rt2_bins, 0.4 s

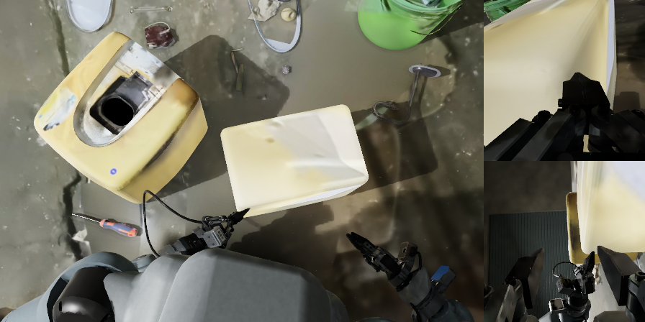R 217 -229 325, 47 88 0, 0 0 -100, 50. L 227 33 264, 73 -65 -21, -68 -69 -25, 0. Camera 104 17 1443, 20 5 -98, 23 -97 0

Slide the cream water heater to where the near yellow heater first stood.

0 128 128 128 128 128 128 129 109 114 125 124 134 118 255
